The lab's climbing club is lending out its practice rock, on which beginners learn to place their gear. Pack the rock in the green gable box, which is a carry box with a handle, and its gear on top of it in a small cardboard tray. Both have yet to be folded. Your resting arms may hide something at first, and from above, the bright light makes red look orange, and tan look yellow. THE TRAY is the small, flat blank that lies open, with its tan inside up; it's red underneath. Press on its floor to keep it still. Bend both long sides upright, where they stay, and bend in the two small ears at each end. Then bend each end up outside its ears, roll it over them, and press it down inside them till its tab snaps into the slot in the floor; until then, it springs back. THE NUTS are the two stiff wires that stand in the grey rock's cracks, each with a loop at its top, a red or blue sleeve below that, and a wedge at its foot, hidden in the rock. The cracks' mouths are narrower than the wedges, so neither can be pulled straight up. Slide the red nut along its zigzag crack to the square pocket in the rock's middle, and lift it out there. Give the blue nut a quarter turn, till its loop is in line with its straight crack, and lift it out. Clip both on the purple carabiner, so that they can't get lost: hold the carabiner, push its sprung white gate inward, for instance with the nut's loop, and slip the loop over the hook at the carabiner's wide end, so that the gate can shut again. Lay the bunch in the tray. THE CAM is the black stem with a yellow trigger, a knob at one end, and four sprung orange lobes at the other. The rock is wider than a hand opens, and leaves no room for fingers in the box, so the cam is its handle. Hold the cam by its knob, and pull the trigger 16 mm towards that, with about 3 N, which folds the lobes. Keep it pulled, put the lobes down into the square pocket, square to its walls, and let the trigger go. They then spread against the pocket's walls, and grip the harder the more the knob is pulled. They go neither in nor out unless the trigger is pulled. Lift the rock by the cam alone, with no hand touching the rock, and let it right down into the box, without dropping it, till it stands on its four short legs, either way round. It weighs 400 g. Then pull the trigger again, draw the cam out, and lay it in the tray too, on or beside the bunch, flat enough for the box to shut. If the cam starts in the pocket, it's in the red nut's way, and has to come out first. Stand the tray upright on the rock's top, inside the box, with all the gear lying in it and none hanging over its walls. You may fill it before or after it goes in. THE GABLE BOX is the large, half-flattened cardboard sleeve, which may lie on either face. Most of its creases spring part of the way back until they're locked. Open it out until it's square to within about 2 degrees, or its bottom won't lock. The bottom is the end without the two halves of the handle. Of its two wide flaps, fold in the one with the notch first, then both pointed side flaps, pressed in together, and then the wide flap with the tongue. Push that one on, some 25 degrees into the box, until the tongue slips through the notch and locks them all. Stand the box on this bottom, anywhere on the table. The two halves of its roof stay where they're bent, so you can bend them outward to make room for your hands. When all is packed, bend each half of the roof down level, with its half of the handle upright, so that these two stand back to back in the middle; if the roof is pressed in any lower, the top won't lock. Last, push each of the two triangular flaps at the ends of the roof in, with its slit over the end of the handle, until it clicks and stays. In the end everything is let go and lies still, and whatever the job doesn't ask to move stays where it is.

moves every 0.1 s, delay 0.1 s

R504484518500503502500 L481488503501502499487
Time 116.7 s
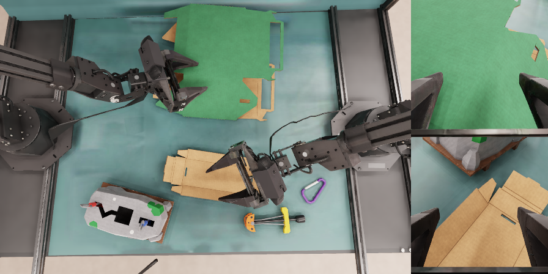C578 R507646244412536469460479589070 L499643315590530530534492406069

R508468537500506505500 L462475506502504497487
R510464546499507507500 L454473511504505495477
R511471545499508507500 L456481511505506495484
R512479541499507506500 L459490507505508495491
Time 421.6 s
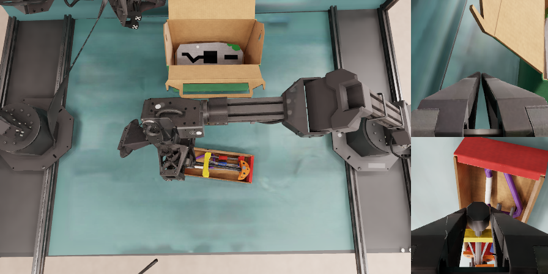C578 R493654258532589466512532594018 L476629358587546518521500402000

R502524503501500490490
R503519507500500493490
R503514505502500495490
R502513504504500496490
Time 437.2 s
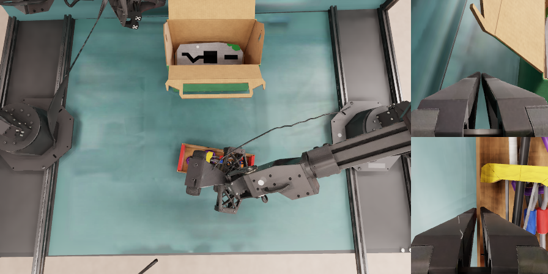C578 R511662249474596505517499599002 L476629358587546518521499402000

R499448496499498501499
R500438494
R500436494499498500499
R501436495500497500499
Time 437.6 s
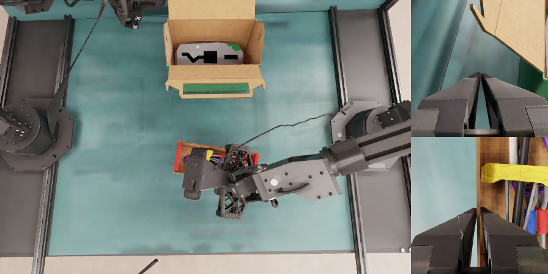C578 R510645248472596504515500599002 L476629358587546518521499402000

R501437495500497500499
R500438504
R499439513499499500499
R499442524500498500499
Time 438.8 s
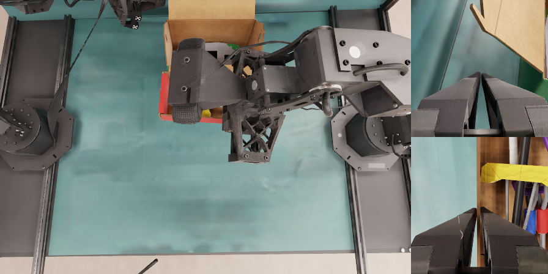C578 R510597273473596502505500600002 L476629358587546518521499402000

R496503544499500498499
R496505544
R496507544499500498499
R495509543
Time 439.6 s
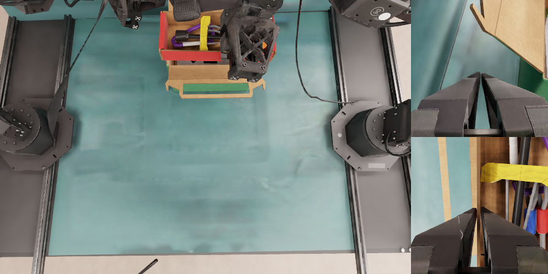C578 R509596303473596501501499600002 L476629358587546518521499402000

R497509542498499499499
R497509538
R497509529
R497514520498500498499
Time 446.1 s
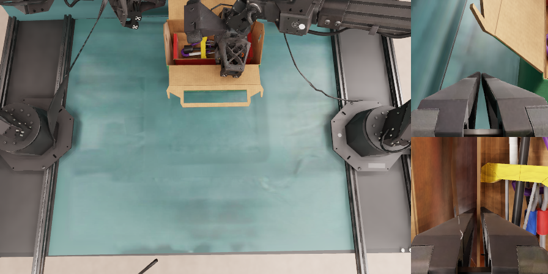C578 R510641323473596498497501600002 L476629358587546518521499402000

R501506498500499498514
R501505498500499499510
R500504496
R500504495
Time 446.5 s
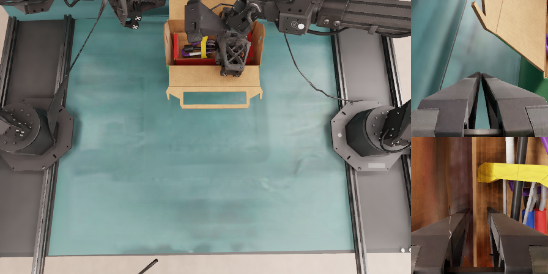C578 R510642324474597499498501600014 L476629358587546518521499402000

R500503495
R500503496
R498485496500498500500
R497468497501498502500
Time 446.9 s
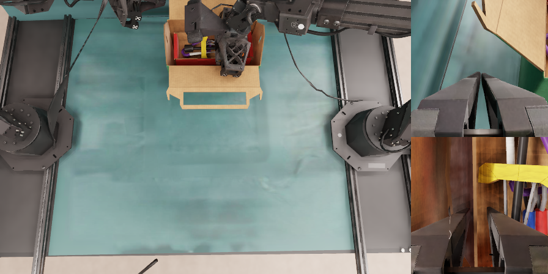C578 R511642324474597499498501600014 L476629358587546518521499402000

R496446498
R495430499502499503500
R498424496502500503500
R501423492503500504500
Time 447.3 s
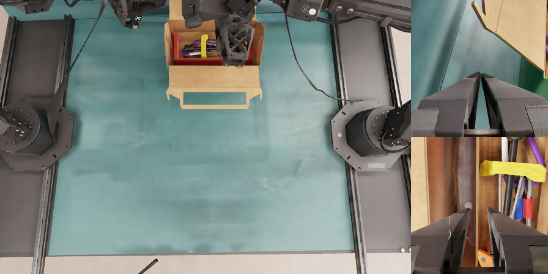C578 R510628324474597498497501600014 L476629358587546518521499402000

R516436482508502509496
R529449473513505514500
R538469470517506521500
R541488471518505524500
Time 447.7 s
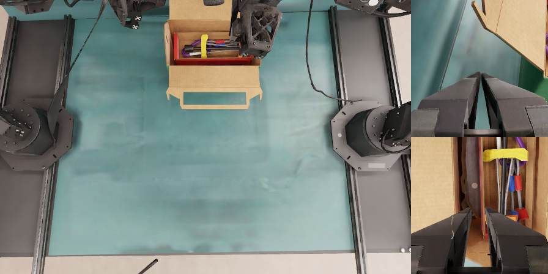C578 R517608319464593509502491600011 L476629358587546518521499402000

R538503476517503527500
R535513479515501528500
R529521481512497529500
R524525481510494529500
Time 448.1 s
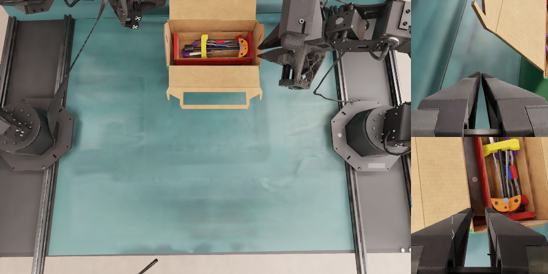C578 R530609310437573528513475596011 L476629358587546518521499402000

R521530481506493530500
R519532481504491531500
R515538483497491529495
R512544485492492525495
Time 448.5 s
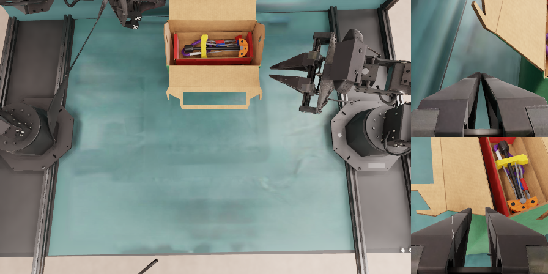C578 R538618304413541526516473595009 L476629358587546518521499402000

R501543490483492520493
R492539495476492516500
R493525499482495509500
R498514497491497503500
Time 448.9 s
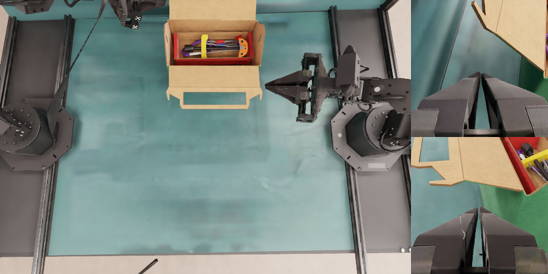C578 R538630302403521514513495599000 L476629358587546518521499402000

R500508495497498500500
R501508496
R500504497
R499501498499499500500
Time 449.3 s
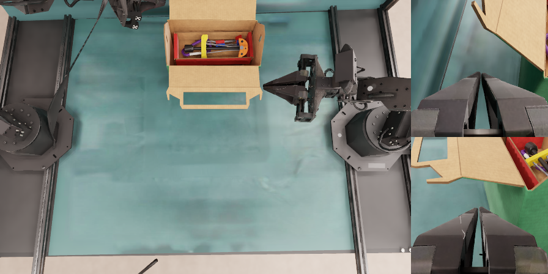C578 R538631302403519512512499599000 L476629358587546518521499402000

R499502497
R499503498
R499503498
R499504499
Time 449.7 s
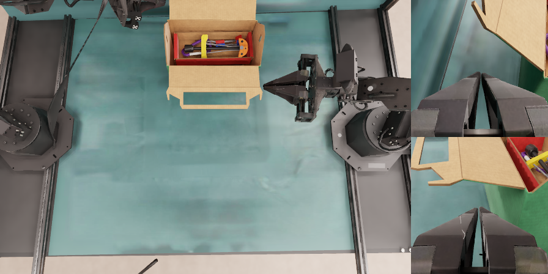C578 R538630302402518512512499599000 L476629358587546518521499402000

R499504499
R500505498
R500505498
R500505498
R499504498
R499504498
R500505499
R500504499
R499504498
R500505499
R499504499
R499504499
R500505499
R500505499
R500505499
R499504499
R500504499
R499504499
R499503499
R499503499
R500503499
R487503497500500498500 L510499503501501500500
R475503495 L520497506502502499500
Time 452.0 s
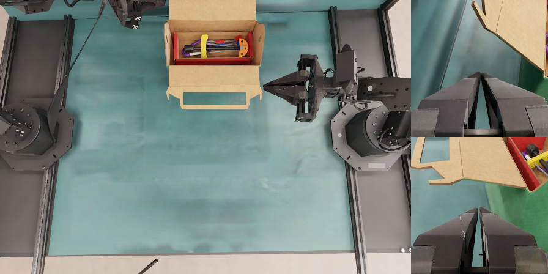C578 R538631302402518512512500599000 L476629358587546518521500402000

R466502493 L528497505
R466501495 L531497501
R478485494500500501500 L522480499
R489470491500500502500 L511463499502501498500
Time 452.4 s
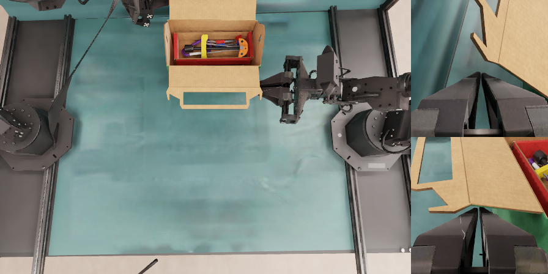C578 R528630301403519512513499599000 L483628360587546517519500402000

R496461495 L504456494503501498500
R498460502500501502500 L503453488504501498500
R498465511 L503464477503501499500
R498467518502501501500 L504472469502502499500
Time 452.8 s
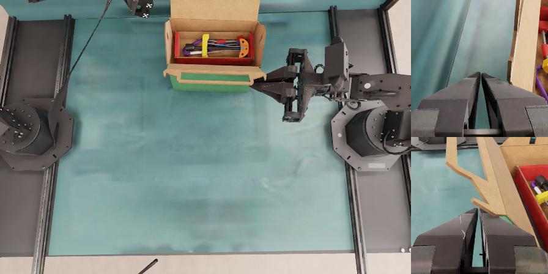C578 R527619300402518513513500599000 L484618358587546518520500402000

R498471525 L504481463
R498475528 L502489462
R497486532 L502497462
R496494534501499499500 L501502463
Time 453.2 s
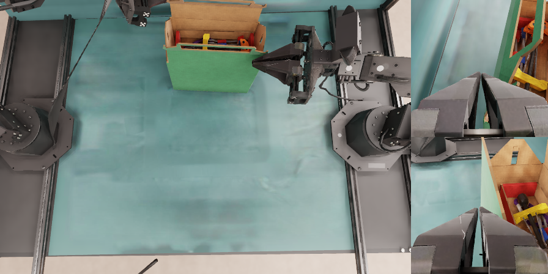C578 R527610308402517514514500599000 L485613347588545517519501402000

R496502534 L502502474
R496505535 L501500486
R496503523 L501491494499502507500
R497500512 L499489498499502511500
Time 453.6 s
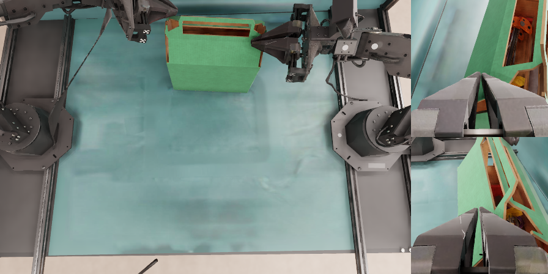C578 R527611319403518513513499599000 L485614339587546517519499402000

R497499504 L499477502501505518500
R513498500500500500500 L499474503501507525500
R530497499501500501500 L498476504501508530500
R534504508500498499514 L500482500501508531500
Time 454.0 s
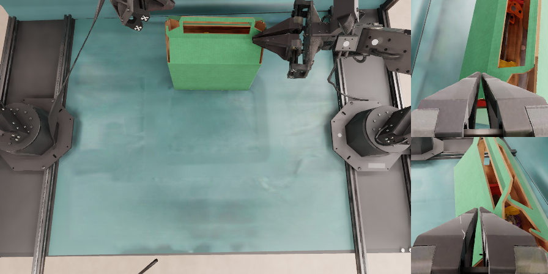C578 R529611320402518513512498599000 L484608339575566510515498401000

R528513516499494496507 L502483497501508531500
R516523524498490493520 L508486489500508530523
R507527528499487492515 L512489483500507529523
R501518520499491495511 L514492479499507529540
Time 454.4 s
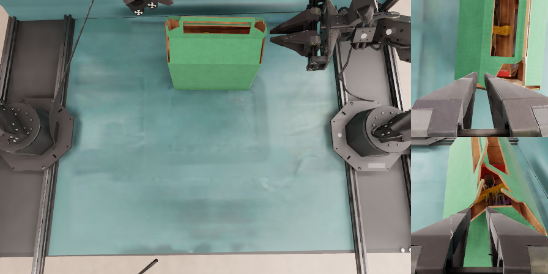C578 R538615326403522505505498600017 L485604336545589503506500400013

R499508510499496498500 L515492476499506528540
R497501503 L510494486500504518537
R497500501 L505494494501502507519
R497499501 L502495501502500501507
